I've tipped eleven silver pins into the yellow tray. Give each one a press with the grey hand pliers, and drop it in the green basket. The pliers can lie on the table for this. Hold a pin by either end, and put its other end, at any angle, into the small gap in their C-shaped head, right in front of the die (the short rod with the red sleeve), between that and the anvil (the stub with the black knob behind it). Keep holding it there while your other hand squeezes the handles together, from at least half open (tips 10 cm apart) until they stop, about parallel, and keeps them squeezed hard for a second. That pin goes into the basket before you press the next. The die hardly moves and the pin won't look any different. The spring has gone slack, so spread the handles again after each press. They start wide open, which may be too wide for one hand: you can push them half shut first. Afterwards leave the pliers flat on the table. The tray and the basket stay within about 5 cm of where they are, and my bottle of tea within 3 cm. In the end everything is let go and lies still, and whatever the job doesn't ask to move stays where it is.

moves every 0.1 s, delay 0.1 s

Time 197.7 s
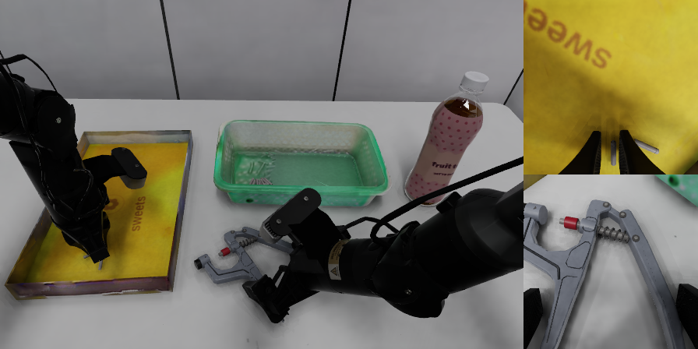C543 R505610319448572547568501574098 L441610325500600499561499420011

hold
hold
hold
L500501499500500500489
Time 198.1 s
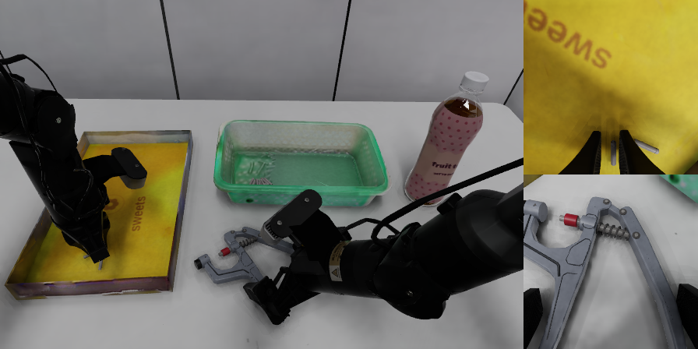C543 R505610319448572547568501574098 L441610325500600499561499420011

L500501500500500500489
L500501498
L501501497
L501501498
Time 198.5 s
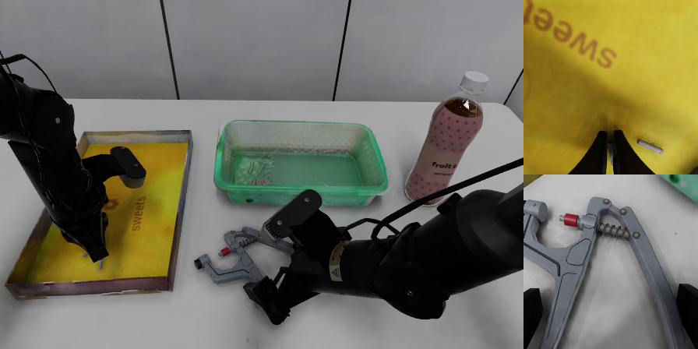C543 R505610319448572547568501574098 L441610325499600500561500420003

L501501498
L501501498
L500494498
L501488498
L504480499500492500498
L508472500500484500498
L512466504502478499498
L514464507503476499498
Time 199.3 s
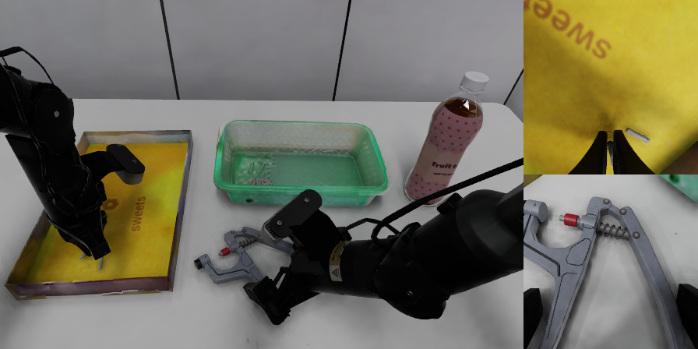C543 R505610319448572547568501574098 L442606323498600497570499429003

L510472507503483499498
L507481506502491499498
L504487506502497499498
L504489506
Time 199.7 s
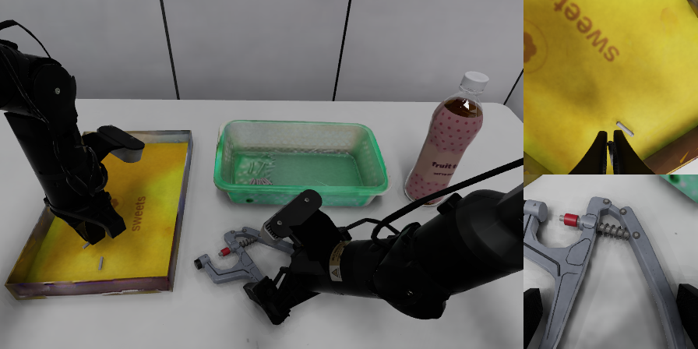C543 R505610319448572547568501574098 L444601324498600497580499440003

L504490506503500499498
L504490506503500499498
L503491505
L502494504
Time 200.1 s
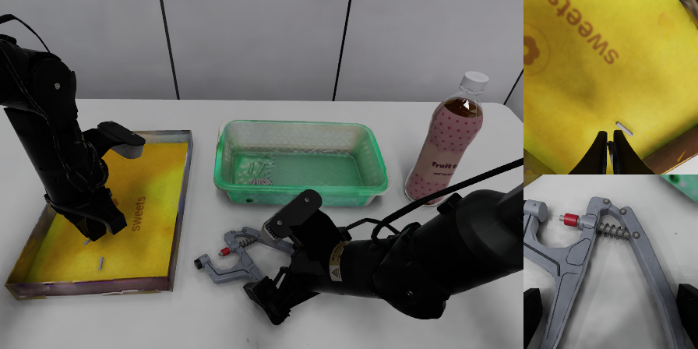C543 R505610319448572547568501574098 L444599325499600499580500440003

L501497502
hold
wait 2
L507500501500492500498
L515500503500484500498
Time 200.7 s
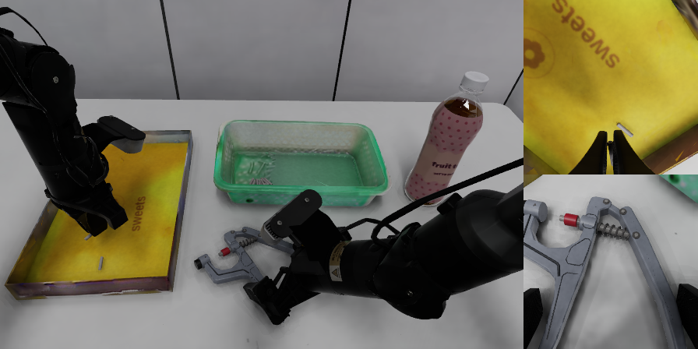C543 R505610319448572547568501574098 L445598325499600499581500441003

L523500504500478500498
L526502504499477500498
L530504504498476500498
L533504505498476500498
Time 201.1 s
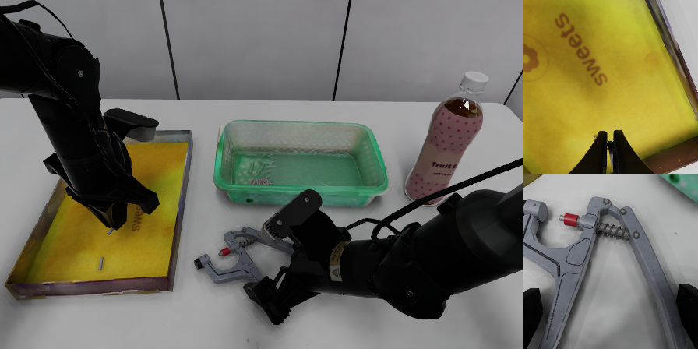C543 R505610319448572547568501574098 L454597327500600500593500463003

L537504506498476500498
L540504506499476501498
L541504506499476501498
L541504506499476501498
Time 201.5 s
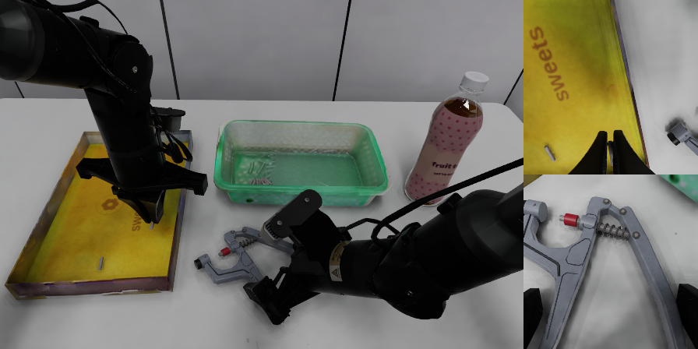C543 R505610319448572547568501574098 L468597330500600500599500489003

L536509504498476501498
L531513502498476501498
L519513500498484502498
L510518497499484502498
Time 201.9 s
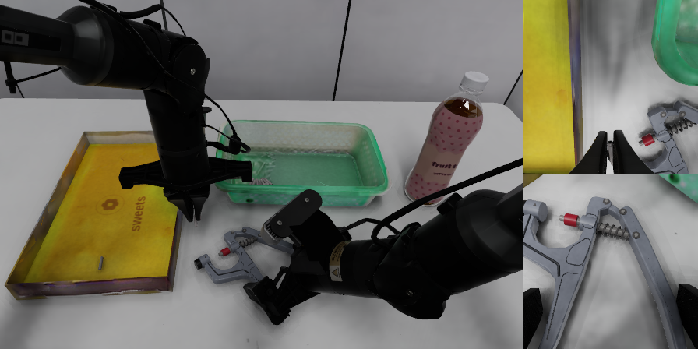C543 R505610319448572547568501574098 L479599331500600500599500514003

L505520495499485501498
L503521496500485501498
L502521496500488501498
L502519496500490501498
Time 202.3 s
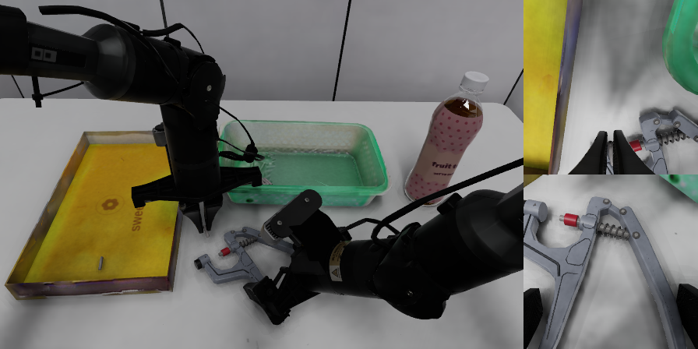C543 R505610319448572547568501574098 L481603329500600498596501530003

L502517496500492501498
L501516497500493501498
L501515497500496501498
L501515497
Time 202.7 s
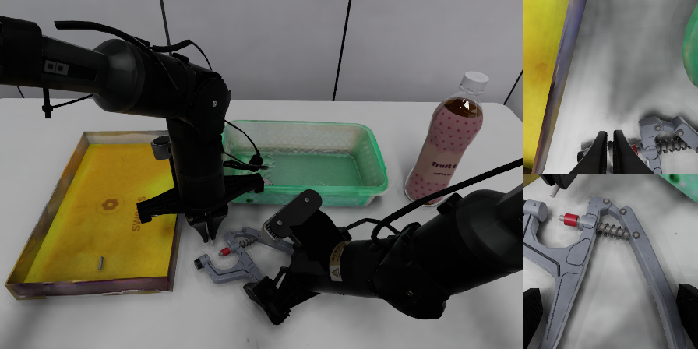C543 R505610319448572547568501574098 L482606328499600498593501538003

L501515496
L500513497
L499510499
L498509500
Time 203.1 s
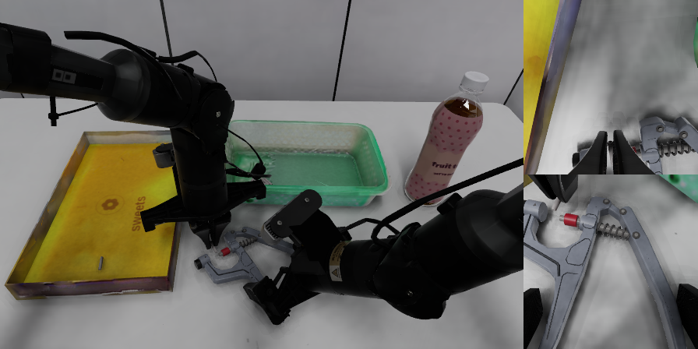C543 R505610319448572547568501574098 L482607327499600498592501538003

L498508500
L498508500
L498508500
L498506500
L499504500
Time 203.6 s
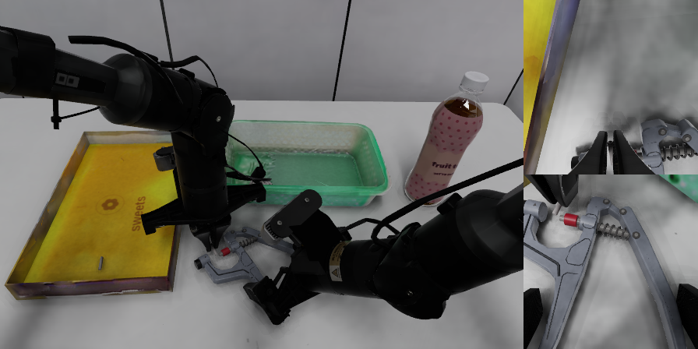C543 R505610319448572547568501574098 L482609326499600498592502538003

L499502501
hold
hold
hold
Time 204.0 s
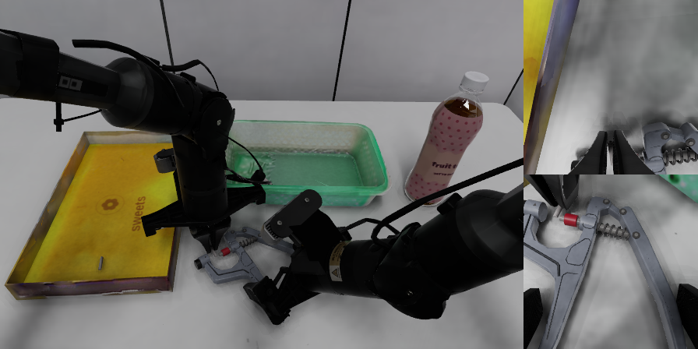C543 R505610319448572547568501574098 L482610327499600498592502538003

hold
R499500500500501500500
R499500500500502500500
R498500498500504500490
R497500496500506500490
R496500494500507500485
R496500494500508500490
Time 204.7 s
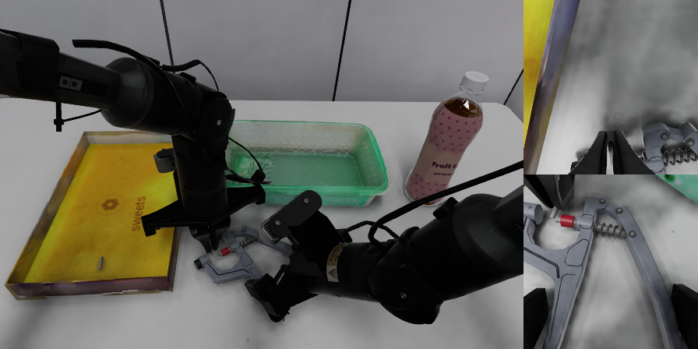C543 R505611318451572550572501570085 L482610327499600498592502538003

R496500494500508500486
R496499494500508500490
R495499494500508500486
R495499495500508500490
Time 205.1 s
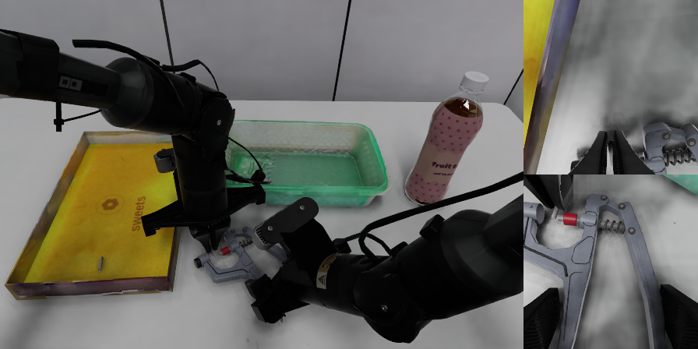C543 R504611317456572554578500563067 L482610327499600498592502538003

R496499497500505500487
R497499499500503500492
R497498501
R496498501
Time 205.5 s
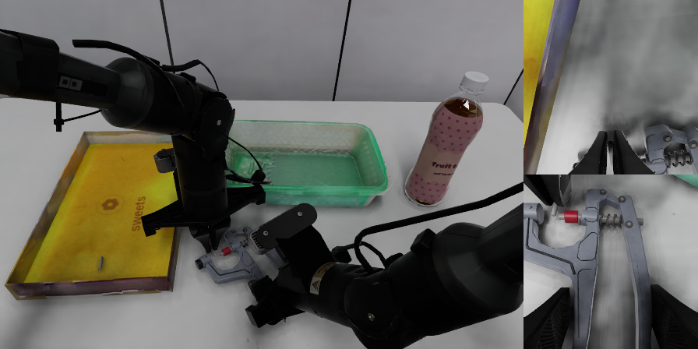C543 R504611315459573555581500559055 L482610327499600498592502538003

R496498501
R496498501
R496498501501499501460
R496498501501499501460
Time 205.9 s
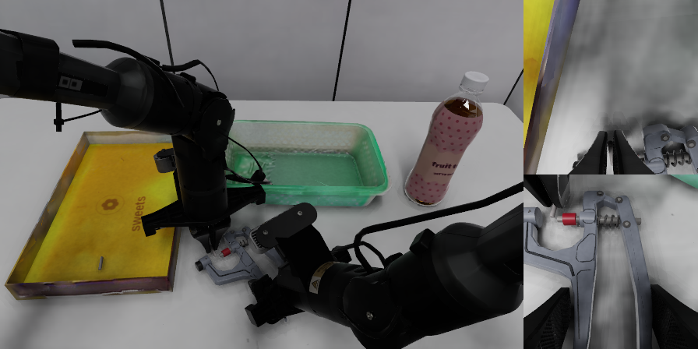C543 R504611316460573556581500559054 L482610327499600498592502538003

R497499501500500501460
R497499500500500501460
R498499500500500500460
hold
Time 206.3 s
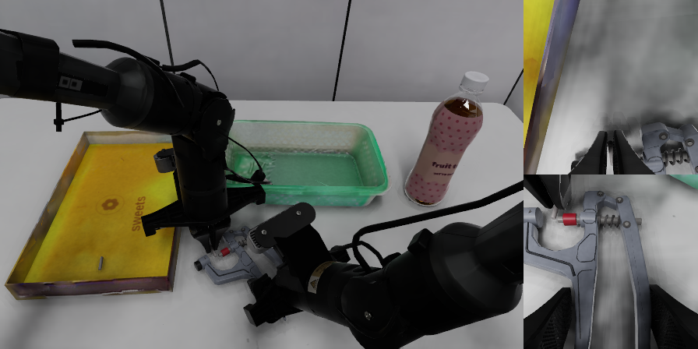C543 R504611316459572556581500559054 L482610327499600498592502538003

hold
hold
hold
hold
hold
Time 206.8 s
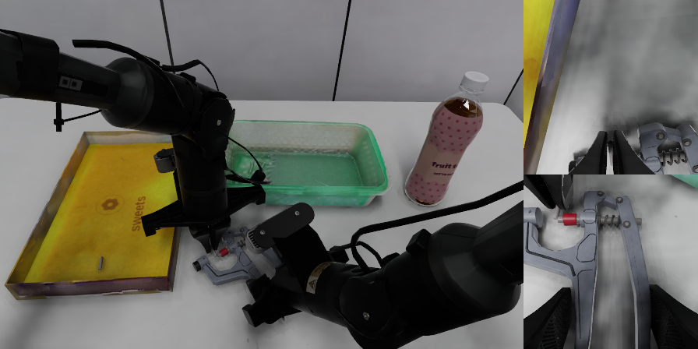C543 R503611316459573555581500559054 L482610327499600498592502538003

hold
hold
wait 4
R500499500500500500515
R500499500500500500515
